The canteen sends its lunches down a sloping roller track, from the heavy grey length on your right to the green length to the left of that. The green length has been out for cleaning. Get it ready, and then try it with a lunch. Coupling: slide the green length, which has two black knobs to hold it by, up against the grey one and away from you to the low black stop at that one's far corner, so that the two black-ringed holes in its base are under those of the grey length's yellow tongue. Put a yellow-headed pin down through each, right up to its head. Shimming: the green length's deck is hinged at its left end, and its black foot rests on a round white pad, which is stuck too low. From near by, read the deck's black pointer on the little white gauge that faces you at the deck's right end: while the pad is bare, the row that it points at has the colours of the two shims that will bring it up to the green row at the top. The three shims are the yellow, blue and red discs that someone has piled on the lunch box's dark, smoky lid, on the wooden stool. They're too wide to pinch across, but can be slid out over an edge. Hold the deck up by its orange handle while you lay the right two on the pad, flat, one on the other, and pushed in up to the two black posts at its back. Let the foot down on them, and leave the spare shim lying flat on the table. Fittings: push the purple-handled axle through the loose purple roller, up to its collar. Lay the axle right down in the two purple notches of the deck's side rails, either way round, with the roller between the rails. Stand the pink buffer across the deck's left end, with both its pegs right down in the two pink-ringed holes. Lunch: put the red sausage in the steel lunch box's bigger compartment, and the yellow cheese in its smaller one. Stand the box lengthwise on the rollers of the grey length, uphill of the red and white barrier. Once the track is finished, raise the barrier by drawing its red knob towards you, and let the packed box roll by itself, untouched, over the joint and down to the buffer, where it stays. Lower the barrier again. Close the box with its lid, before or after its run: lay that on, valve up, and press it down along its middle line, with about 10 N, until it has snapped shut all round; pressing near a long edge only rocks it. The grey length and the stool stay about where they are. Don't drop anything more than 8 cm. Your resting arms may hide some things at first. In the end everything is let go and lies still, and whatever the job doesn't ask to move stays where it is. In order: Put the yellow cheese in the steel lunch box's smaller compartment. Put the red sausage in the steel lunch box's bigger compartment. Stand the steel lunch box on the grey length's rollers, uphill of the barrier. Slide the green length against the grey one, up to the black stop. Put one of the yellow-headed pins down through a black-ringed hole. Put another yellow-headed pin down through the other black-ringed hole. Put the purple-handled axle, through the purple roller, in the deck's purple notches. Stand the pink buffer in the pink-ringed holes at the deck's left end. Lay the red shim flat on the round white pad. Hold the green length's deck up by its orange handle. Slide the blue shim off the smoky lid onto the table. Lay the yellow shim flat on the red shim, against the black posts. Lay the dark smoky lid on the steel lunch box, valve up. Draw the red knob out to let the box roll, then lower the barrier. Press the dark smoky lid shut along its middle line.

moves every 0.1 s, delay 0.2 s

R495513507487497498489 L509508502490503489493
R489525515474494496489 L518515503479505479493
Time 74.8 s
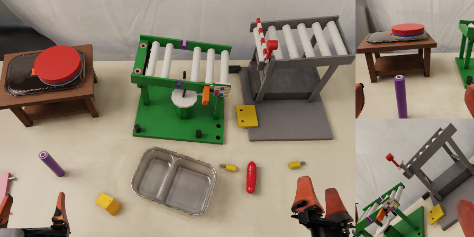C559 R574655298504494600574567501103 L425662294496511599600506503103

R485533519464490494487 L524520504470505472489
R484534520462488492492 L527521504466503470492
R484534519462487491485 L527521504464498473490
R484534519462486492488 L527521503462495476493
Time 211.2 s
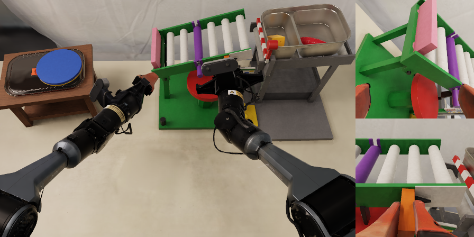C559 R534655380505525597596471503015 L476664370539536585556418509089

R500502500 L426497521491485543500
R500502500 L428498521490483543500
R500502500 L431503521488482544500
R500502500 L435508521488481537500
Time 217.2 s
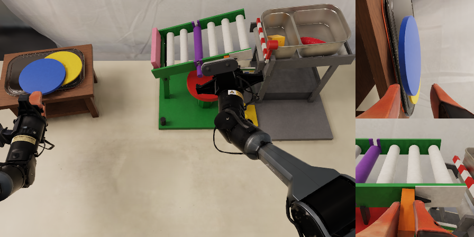C559 R534655380505525597595470503015 L407667360488514598508401515031

R500502500 L498500505506497499500
R500502500 L500497504504499500500
R500502500 L501494503504499501500
R500502500 L501493503503500501500
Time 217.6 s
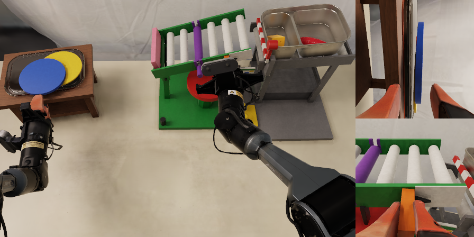C559 R534655380505525597595470503015 L406671361482506598500400506031

R500502500 L501494503
R500502500 L500494503
R500502500 L500495502
R500502500 L500496501
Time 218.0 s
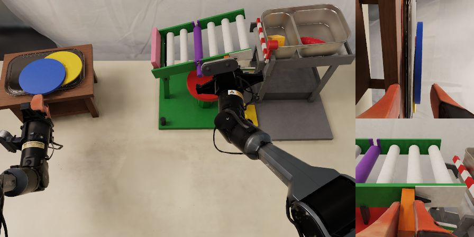C559 R534655380505525597595470503015 L406671361482505598500400505031

R500502500 L501498501
R500502500
R500502500
R500502500
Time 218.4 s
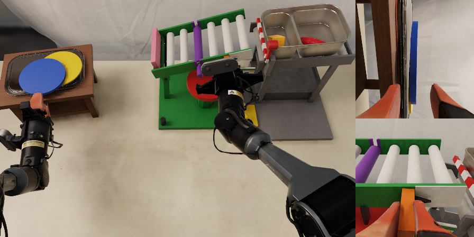C559 R534655380505525597595470503015 L406670362482503598501400503031

R500502500
R500502500 L498501506
R500502500 L498501511
R500502500 L498500511
R500502500 L498501510
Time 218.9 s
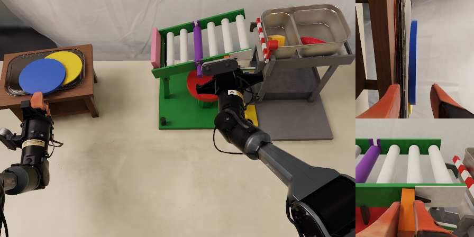C559 R534655380505525597595470503015 L406670363482503598501400503031

R500502500 L498503509
R500502500 L497504509
R500503500 L498504508
R500502500 L498504506
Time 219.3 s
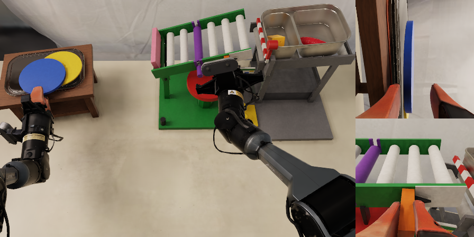C559 R534655380505525597595470503015 L405669366482501598502400502031

R500502500 L499506504
R500502500 L499508502
R500502500 L499507500
R500502500 L499504500
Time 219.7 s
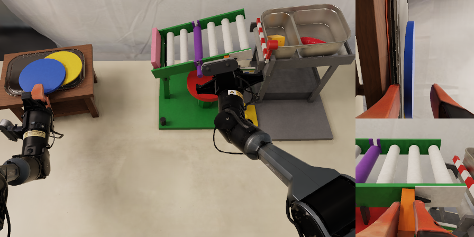C559 R534655380505525597595470503015 L405669368482502598501400502031

R500502500 L499502500499500500481
R500502500 L499502500499500500481
R500502500 L500502500499500500490
R500502500
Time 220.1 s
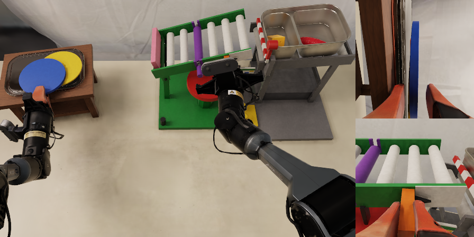C559 R534655380505525597595470503015 L405670369482503598501400503017

R500502500
R500502500
R500502500
R500503500 L500501500500500500488
R500502500 L500500500500500500488
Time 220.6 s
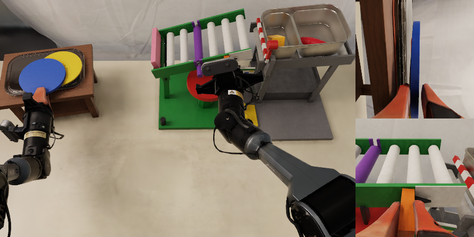C559 R534655380505525597595470503015 L405671369482503598501400503012

R500502500 L500500500500500500493
R500502500 L500501500500500500493
R500502500 L500501500500500500493
R500502500
R500502500
R500502500
R500502500
R500502500
R500502500
R500502500
R500502500
R500502500 L502492489
R500502500 L503484478498500500493
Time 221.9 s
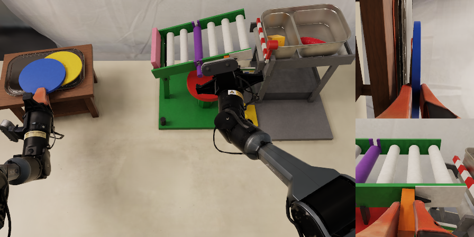C559 R534655380505525597595470503015 L405671369482503598501400503008

R500502500 L505485465497500500493
R500502500 L506489458496500500493
R500502500 L507490457498501500493
R500502500 L507490456499501500493
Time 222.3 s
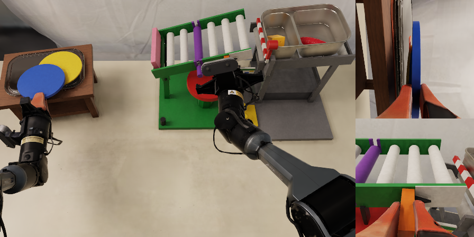C559 R534655380505525597595470503015 L406669361482507598501400507008

R500502500 L508491456499501500493
R500502500 L507491456
R500502500 L511498459498502499493
R500502500 L515506462496504499493
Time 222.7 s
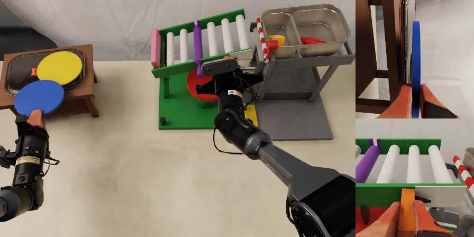C559 R534655380505525597595470503015 L409667347482511598501401511008

R500502500 L516508466496505499493
R500502500 L520518477493506499493
R500502500 L523524488492507499493
R500502500 L523526495491508499493
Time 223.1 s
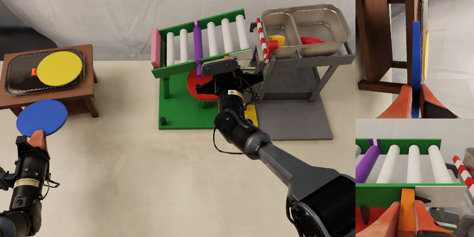C559 R534655380505525597595470503015 L412672334485518597500402519008

R500502500 L521530498490508499493
R500502500 L520532500489507499493
R500502500 L520530500490507498493
R500502500 L515520501493505498493
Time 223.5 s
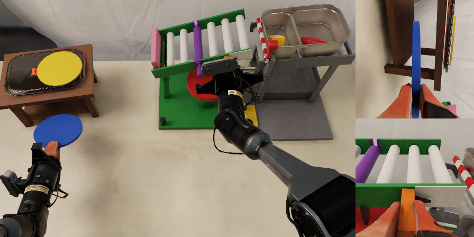C559 R534655380505525597595470503015 L419682332493531595501405531008

R500502500 L512514504495504499493
R500502500 L510510506496503499493
R500502500 L509509506496502499493
R500502500 L508507506496501499493
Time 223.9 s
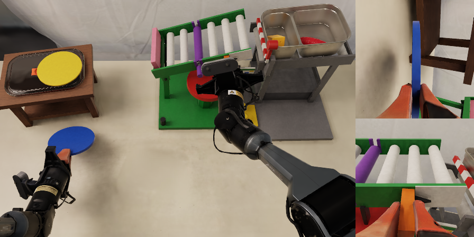C559 R534655380505525597595470503015 L424692332498542591502409542008

R500502500 L507505505497501499493
R500502500 L503502505
R500502500 L501501505499500499493
R500502500 L501501506499500499493
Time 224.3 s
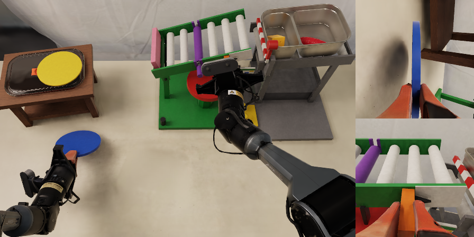C559 R534655380505525597595470503015 L426696333501548587503413548008

R500502500 L501502506499500499493
R500502500 L501502505499499499493
R500502500 L501499504
R500502500 L501499503
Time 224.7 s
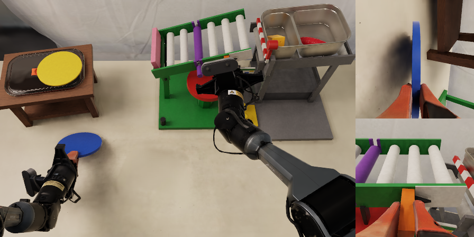C559 R534655380505525597595470503015 L426698333501551586503414551008

R500502500 L500499502
R500502500 L500499501
R500502500
R500502500
R500502500
R500502500
R500502500 L500499501500500500514
R500502500 L500499500500500500513
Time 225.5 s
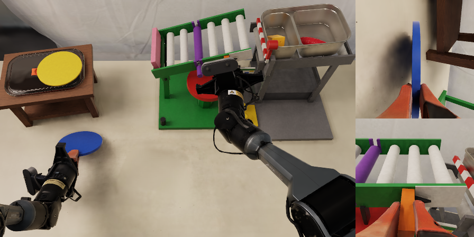C559 R534655380505525597595470503015 L426698334501551586503414551008

R500502500 L500499500500500500510
R500502500 L500498501
R500502500 L500498501
R500502500 L500498501
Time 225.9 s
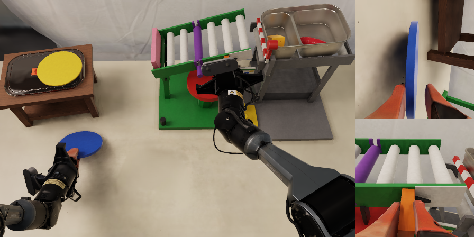C559 R534655380505525597595470503015 L426699334500552585502415552020

R500502500 L500504501497500500520
R500502500 L500511502493500500520
R500502500 L500516501490500500520
R500502500 L499517500489501501511
